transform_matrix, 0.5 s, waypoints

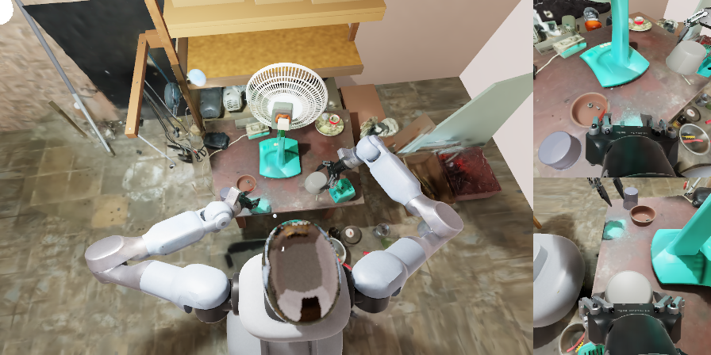R 478 -193 101, -6 56 -82, 100 10 0, 91. L 419 102 106, 52 -42 -75, -61 -79 2, 54. Camera -34 52 1243, 43 -1 -90, -5 -100 -2
right matrix: -0.081 0.995 -0.058 0.478 0.820 0.100 0.564 -0.193 0.567 -0.001 -0.824 0.101; gripper: 0.091
left matrix: 0.599 -0.610 0.518 0.419 -0.448 -0.792 -0.415 0.102 0.664 0.017 -0.748 0.106; gripper: 0.054

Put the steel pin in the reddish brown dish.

right matrix: -0.080 0.995 -0.051 0.544 0.819 0.095 0.566 -0.184 0.568 0.003 -0.823 0.104; gripper: 0.050
left matrix: 0.384 -0.825 0.414 0.382 -0.552 -0.565 -0.613 -0.028 0.740 0.007 -0.672 0.110; gripper: 0.025
